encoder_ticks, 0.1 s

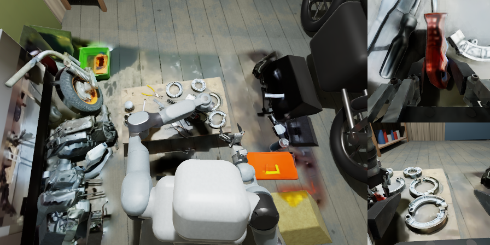R joints -101 71 29 129 15 -11 3, 422 -199 163, 96 16 -24, 17 -99 1, 101. L joints -5 -78 57 -71 -151 -32 -83, 536 8 21, 16 14 -98, 87 -50 6, 35. Camera 39 56 1208, 34 1 -94, 4 -100 0
900,2851,2378,3515,2224,1918,2077,101,1990,1156,2699,1245,334,1678,1109,35

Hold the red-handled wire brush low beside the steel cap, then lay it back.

900,2851,2378,3515,2224,1918,2077,101,1991,1156,2701,1243,335,1678,1109,0
